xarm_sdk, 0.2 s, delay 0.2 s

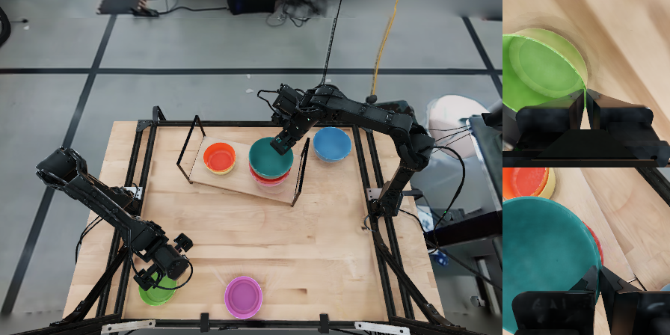R 178 -101 188, 5 30 -95, 75 -64 -16, 2. L -214 266 46, -34 -5 -94, 74 -63 -23, 2. Camera -255 4 932, 42 1 -91, 1 -100 0
right.set_servo_cartesian([178.3, -101.3, 187.8, -170.4, -14.9, 47.3])
right.set_gripper_position(24)
left.set_servo_cartesian([-214.4, 266.4, 46.4, -166.1, 14.7, 53.3])
left.set_gripper_position(19)

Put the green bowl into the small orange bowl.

right.set_servo_cartesian([178.4, -101.8, 166.8, -170.5, -14.8, 47.0])
right.set_gripper_position(0)
left.set_servo_cartesian([-215.1, 266.0, 46.3, -165.9, 14.8, 53.7])
left.set_gripper_position(0)
